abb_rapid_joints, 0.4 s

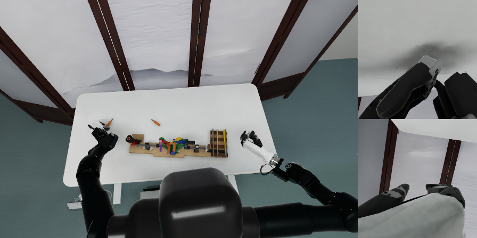R joints 12 -81 34 101 144 -18 -41, 391 -347 219, 94 -18 -29, 13 97 -18, 25, tips -18 140 185, -14 180 189, -25 143 149, -46 148 144, -68 151 138. L joints -65 19 25 -31 16 23 26, 577 410 14, 59 -38 -71, 55 83 1, 22, tips 44 119 189, 45 182 194, 49 130 149, 69 135 140, 89 138 130. Camera -7 12 1143, 47 -3 -88, -7 -100 0
T_ROB_R: MoveAbsJ [11.8,-81.3,33.7,100.6,143.5,-18.4,-41.4], vmax, fine, tool0;
T_ROB_R: g_MoveTo 25.2;
T_ROB_R: Set_thumb [-18.0,139.6,185.5];
T_ROB_R: Set_index [-13.6,180.4,188.7];
T_ROB_R: Set_middle [-25.0,142.7,149.4];
T_ROB_R: Set_ring [-46.4,147.6,143.6];
T_ROB_R: Set_little [-67.7,150.8,138.2];
T_ROB_L: MoveAbsJ [-65.4,19.1,25.4,-31.1,15.9,23.4,26.4], vmax, fine, tool0;
T_ROB_L: g_MoveTo 22.1;
T_ROB_L: Set_thumb [44.4,118.8,189.2];
T_ROB_L: Set_index [45.1,181.8,194.4];
T_ROB_L: Set_middle [49.4,130.4,148.5];
T_ROB_L: Set_ring [69.4,134.5,140.3];
T_ROB_L: Set_little [89.4,138.0,129.5];

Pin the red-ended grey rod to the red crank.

T_ROB_R: g_MoveTo 27.5;
T_ROB_R: Set_thumb [-18.0,140.2,185.2];
T_ROB_R: Set_index [-13.6,180.3,188.7];
T_ROB_R: Set_middle [-25.0,142.7,149.3];
T_ROB_L: MoveAbsJ [-64.7,18.4,25.1,-30.2,15.7,23.3,26.0], vmax, fine, tool0;
T_ROB_L: g_MoveTo 21.4;
T_ROB_L: Set_thumb [44.4,118.7,189.2];
